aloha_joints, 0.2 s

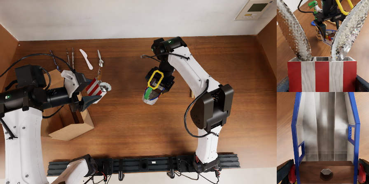R joints 22 125 114 -89 -15 56, 344 -68 135, -25 19 -95, -59 -81 -1, 76. L joints 16 74 76 -74 60 70, 273 178 304, 38 -79 -48, -90 -44 2, 66. Camera 67 31 793, 36 -2 -93, -3 -100 0
[0.273, 1.284, 1.325, -1.300, 1.050, 1.230, 0.70, 0.377, 2.176, 1.995, -1.553, -0.263, 0.977, 0.81]

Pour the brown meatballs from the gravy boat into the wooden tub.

[0.273, 1.284, 1.325, -1.300, 1.050, 1.230, 0.64, 0.465, 2.061, 1.835, -1.443, -0.176, 1.081, 0.36]
